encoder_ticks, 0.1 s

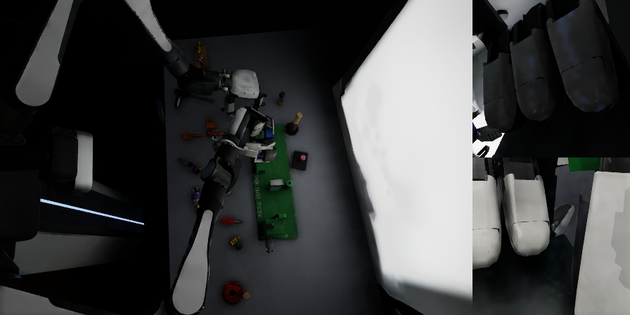R joints -26 -110 84 -152 -13 2, 493 159 99, 67 -5 -74, -6 -100 1, 22, tips 34 96 68, 35 47 74, 22 72 5, 35 72 -11, 50 70 -24. L joints 62 -59 62 -51 -51 77, 436 289 27, 15 -67 -72, 99 13 8, 52, tips 35 -110 74, 37 -33 76, 19 -71 12, 34 -70 -2, 41 -78 -26. Camera 358 -130 866, 3 29 -96, 99 -11 0
1749,791,3001,319,1904,2076,22,34,96,68,35,47,74,22,72,5,35,72,-11,50,70,-24,2753,1378,2754,1466,1466,2921,52,35,-110,74,37,-33,76,19,-71,12,34,-70,-2,41,-78,-26

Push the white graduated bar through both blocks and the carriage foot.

1750,793,3003,306,1907,2090,0,34,96,68,35,47,74,22,72,5,35,72,-11,50,70,-24,2752,1375,2750,1462,1456,2929,50,35,-111,74,37,-32,76,19,-71,12,34,-70,-2,41,-78,-26
